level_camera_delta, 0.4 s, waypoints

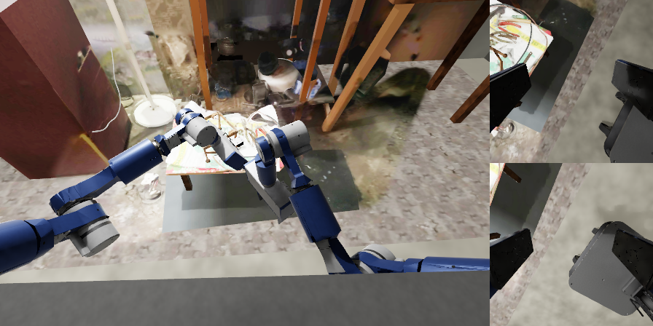R 78 643 324, 14 99 9, 55 -1 -83, 86. L -15 639 510, 42 86 29, 56 1 -83, 86. Base. Camera 1077, 0 79 61, 100 1 0

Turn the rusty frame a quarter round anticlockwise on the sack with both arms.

R500598500500500500500 L500599500500500500500 B500500500
